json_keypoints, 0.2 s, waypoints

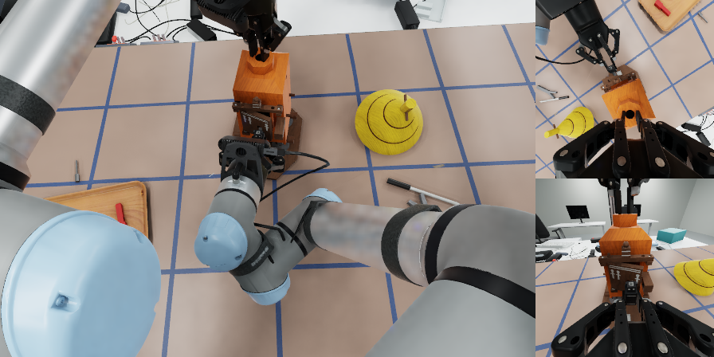R 553 25 156, 86 -15 -49, -18 -98 -1, 22. L 679 11 291, 1 0 -100, 57 82 0, 24. Camera 166 -19 798, 42 4 -91, -3 -100 -5
{"right": {"points": [450.1, 43.2, 215.2, 556.8, 45.8, 156.4, 549.2, 4.2, 156.1]}, "left": {"points": [677.9, 11.8, 410.7, 692.0, 29.5, 290.8, 666.7, -6.8, 290.6]}}

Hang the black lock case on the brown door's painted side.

{"right": {"points": [455.2, 45.0, 216.2, 559.8, 35.6, 157.3, 556.0, 15.8, 157.2]}, "left": {"points": [678.2, 11.5, 406.4, 690.7, 28.9, 286.3, 665.2, -6.9, 286.5]}}
